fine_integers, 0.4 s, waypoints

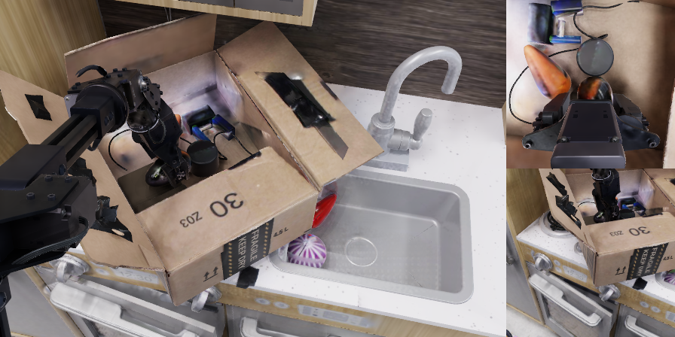R 404 60 78, 15 -9 -98, -60 -80 -2, 53. Camera 27 -161 624, 58 15 -80, 26 -97 0
40398,6017,7805,29381,-9793,2702,5251

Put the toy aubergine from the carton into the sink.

40138,5656,7418,29312,-9851,2532,0
